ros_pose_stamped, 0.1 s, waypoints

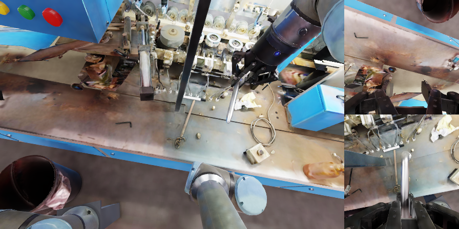R 311 -286 417, 5 11 -99, -55 -82 -12, 15. L 349 371 416, 52 -1 -86, 1 100 0, 59. Camera 70 1 768, 42 -18 -89, -19 -98 10
right_pose: {position: {x: 0.3106, y: -0.2856, z: 0.4174}, orientation: {x: -0.955, y: 0.291, z: -0.007, w: 0.061}}
right_gripper: {position: 0.0147}
left_pose: {position: {x: 0.3486, y: 0.3710, z: 0.4160}, orientation: {x: 0.006, y: 0.963, z: -0.002, w: 0.268}}
left_gripper: {position: 0.0595}

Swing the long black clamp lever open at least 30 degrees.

right_pose: {position: {x: 0.2761, y: -0.2517, z: 0.4079}, orientation: {x: -0.895, y: 0.443, z: -0.017, w: 0.059}}
right_gripper: {position: 0.0001}
left_pose: {position: {x: 0.3508, y: 0.3902, z: 0.4182}, orientation: {x: 0.002, y: 0.966, z: 0.001, w: 0.259}}
left_gripper: {position: 0.0597}
